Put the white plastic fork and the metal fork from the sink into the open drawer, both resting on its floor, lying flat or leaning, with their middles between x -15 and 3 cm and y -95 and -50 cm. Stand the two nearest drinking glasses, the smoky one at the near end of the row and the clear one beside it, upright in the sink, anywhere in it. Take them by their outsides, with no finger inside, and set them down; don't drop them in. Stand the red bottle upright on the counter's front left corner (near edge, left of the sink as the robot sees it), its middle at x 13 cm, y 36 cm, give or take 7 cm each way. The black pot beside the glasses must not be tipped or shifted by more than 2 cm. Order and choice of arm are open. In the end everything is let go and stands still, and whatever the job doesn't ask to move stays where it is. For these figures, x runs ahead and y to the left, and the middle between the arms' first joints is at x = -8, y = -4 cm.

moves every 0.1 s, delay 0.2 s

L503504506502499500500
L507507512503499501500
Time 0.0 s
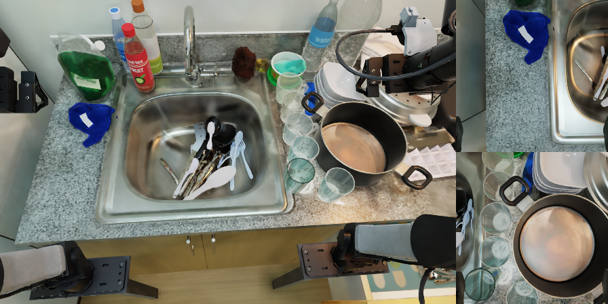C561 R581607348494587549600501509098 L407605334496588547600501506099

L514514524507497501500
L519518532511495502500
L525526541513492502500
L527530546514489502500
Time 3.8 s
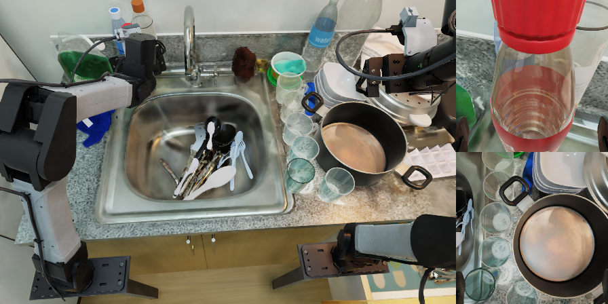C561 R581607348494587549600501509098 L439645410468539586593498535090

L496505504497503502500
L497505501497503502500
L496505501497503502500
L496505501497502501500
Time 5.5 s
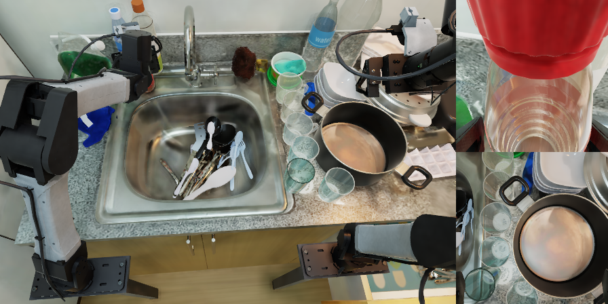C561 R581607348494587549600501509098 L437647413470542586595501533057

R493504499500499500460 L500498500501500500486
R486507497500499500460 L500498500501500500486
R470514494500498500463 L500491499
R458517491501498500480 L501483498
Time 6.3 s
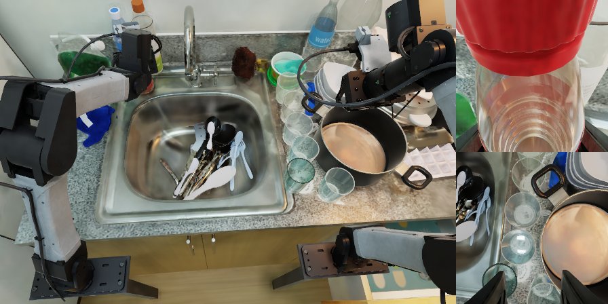C561 R563616345489588546598501521040 L437646412470544585595502532057

R442530488500504500500 L489476421504499499490
R441532490500504500500 L485484418504498499490
R441537493499503499500 L476490419503498499490
R441540494499502499500 L471491421503498499490
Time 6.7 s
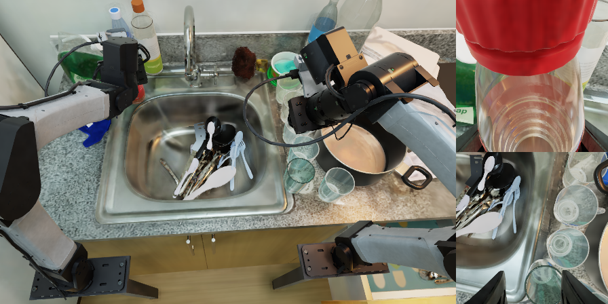C561 R540627340486589543596500530040 L434638391471543585595502531057

R443543497499501499500 L464493425503498499490
R444545499499500499500 L459498427
R446548502499499499500 L455502430
R447550504500497499500 L456504432
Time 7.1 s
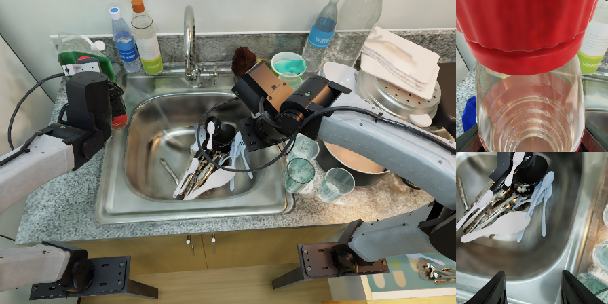C561 R515643337485590541594500535040 L421635362469541586594499534057

R450553507500496498500 L458504434500503501490
R452556509499495498500 L462506436500505501490
R454557513500494498500 L470510443500507501490
R452553517500492500500 L477513451500510501490
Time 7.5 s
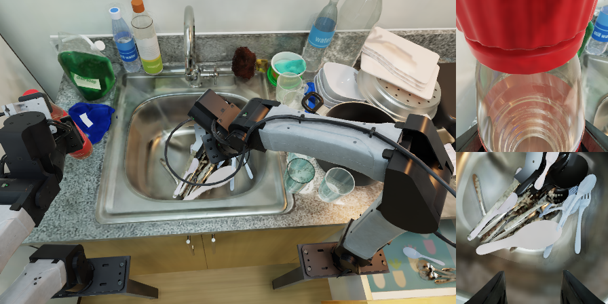C561 R499659339483591539592500540040 L404634340464541584591499540057

R448549520501491501500 L492524468500513501490
R446548521501489502500 L505532483500516501490
R445550520501489502500 L515531496500517500490
R446551518501488501500 L515526501500513500490
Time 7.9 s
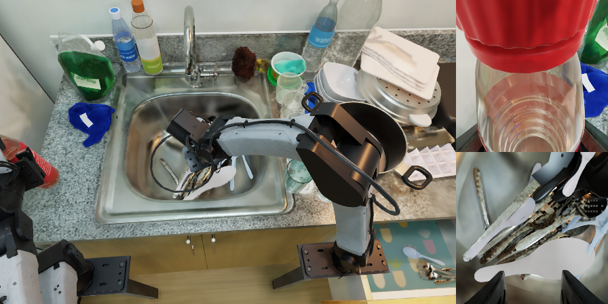C561 R485681345484592537589498545040 L390637321459539582589499546057

R449547517501489502500 L514518503500510500490
R452542515501489502500 L510514503501507501490
R458533513501490502500 L506510502501504501490
R462526511501491503500 L504508501501503501490
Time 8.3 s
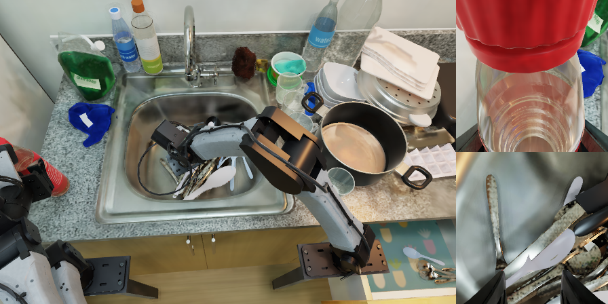C561 R470703351481592534584498554040 L393645321468541586593498536057

R470516508501493503500 L504505501
R475510505501494503500 L504504501
R481503503501496503500 L503505501
R485499501501497503500 L503505501
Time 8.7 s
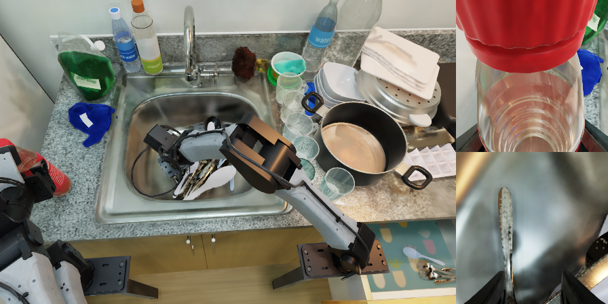C561 R464711354479592533581498558040 L393646321469540586594498535057

R488498500501497502500 L503504501
R488498500501498502500 L502502500
R488498500501498502500
R489498500501498502500
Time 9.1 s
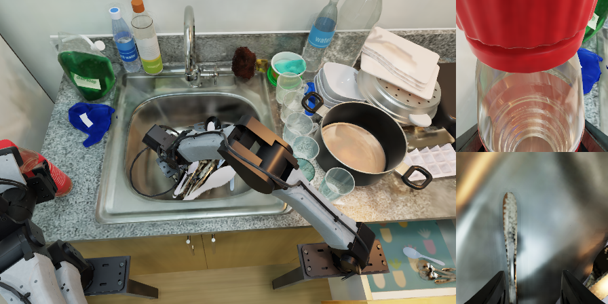C561 R462712355478592533581498559040 L394647321469540586594499534057

R492499499
R496500500
R498500500
hold
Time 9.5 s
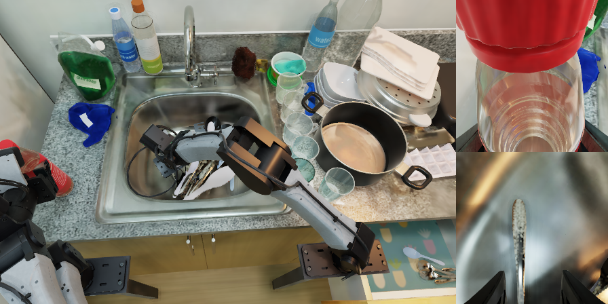C561 R460712354476591533580499560040 L394647321470540587594499533057

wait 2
R496507499 L500501500
R494514498 L500502500
R494524496 L500502500500500500540
R495529495 L500502500499500500540
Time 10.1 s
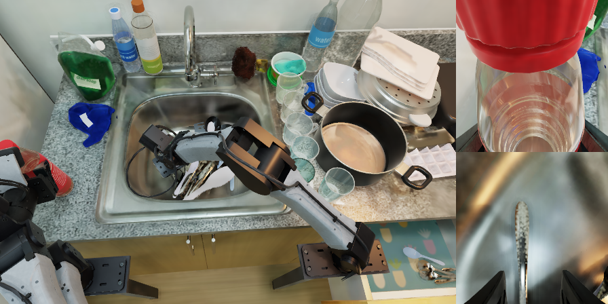C561 R459713355475591533579499561040 L394647321470539587594499533057

R498525497 L500502500499500499527
R500519499
R500512501
R499508503 L500501500
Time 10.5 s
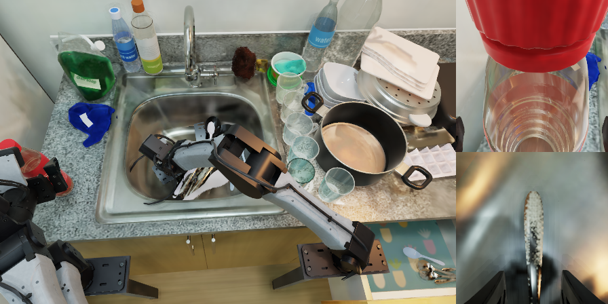C561 R457722353476592532578499562040 L394647321470539587594499533097

R500505502
R503505500
R504505500
R504505500
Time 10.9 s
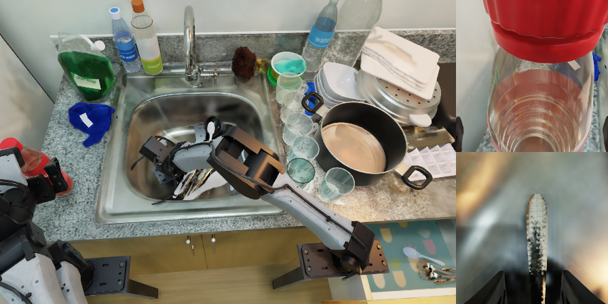C561 R456724353475591533578499562040 L394647321470539587594499533098

R504505500
R504505500
R504505500
R504505500
R504505499 L500498500
R504505500 L500498500
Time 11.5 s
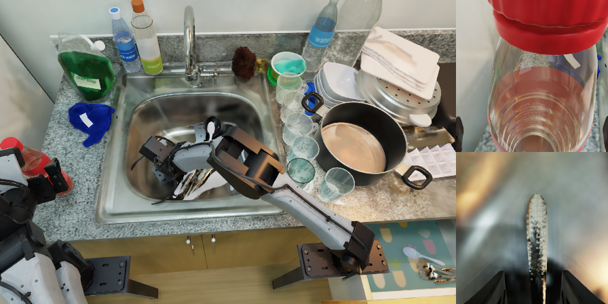C561 R456724353475591533579500562040 L394648321470540587594499533098

R504505499 L500497500
R504505499 L500497500
R504504499 L500497500
R504504499 L500497500
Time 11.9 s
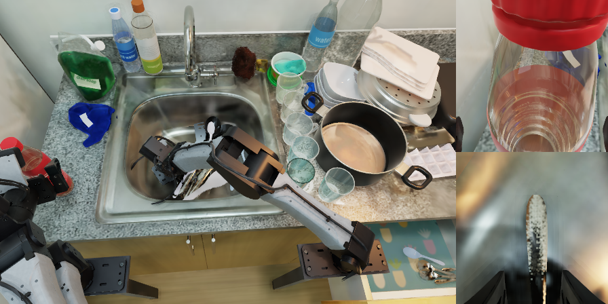C561 R456724353474591533579500561040 L394648321470541586594498533098

R504504499 L500497500
R504504499 L500498500
R504504499
R503504499
R503504499
R503501499
R503498499
R503498499499500499460
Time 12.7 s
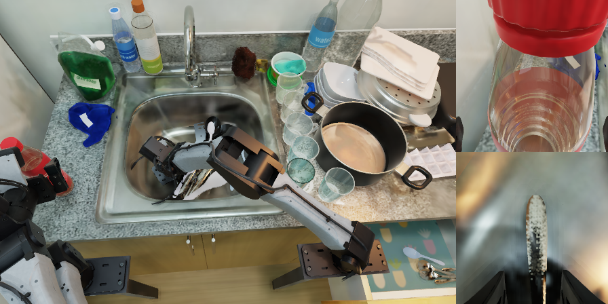C561 R456724353475591533579500561040 L394647321470540587594499533098

R503499499499500499460
R504499499499500499485
R503499498499500499491
R502493498499499499491
